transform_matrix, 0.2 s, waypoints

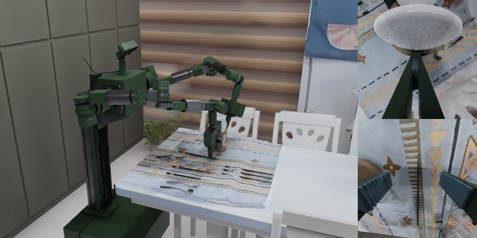R 537 -18 47, 1 14 -99, -9 -99 -14, 80. L 562 162 129, -18 -30 -94, -85 53 -1, 0. Camera 951 -1674 851, -33 88 -34, 94 35 0
right matrix: 0.996 -0.089 0.012 0.537 -0.090 -0.986 0.137 -0.018 0.000 -0.137 -0.991 0.047; gripper: 0.080
left matrix: -0.499 -0.848 -0.178 0.562 -0.792 0.530 -0.303 0.162 0.351 -0.010 -0.936 0.129; gripper: 0.000

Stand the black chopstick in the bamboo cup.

right matrix: 0.996 -0.090 0.012 0.537 -0.091 -0.990 0.104 -0.018 0.002 -0.105 -0.995 0.040; gripper: 0.039
left matrix: -0.499 -0.849 -0.176 0.562 -0.797 0.529 -0.292 0.162 0.341 -0.006 -0.940 0.129
